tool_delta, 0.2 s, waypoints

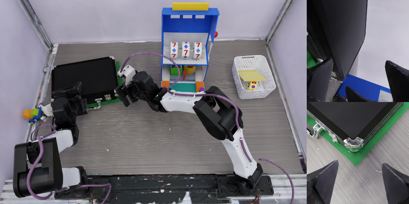R -142 889 558, -70 44 56, 62 0 78, 70. L -325 848 528, -19 37 91, -7 -93 36, 84. Camera 970, -2 87 49, 100 2 0

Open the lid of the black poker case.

R503494512510508495500 L500500500500500499501
